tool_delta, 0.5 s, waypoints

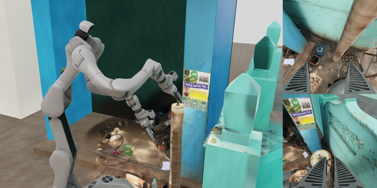R 259 726 1897, 53 72 45, 65 0 -76, 22. L 100 1113 2087, 49 87 -4, -10 1 -100, 119. Base. Camera 1885, 0 34 94, 100 0 0

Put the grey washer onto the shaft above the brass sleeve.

R511456533500500500494 L500500500 B500500500
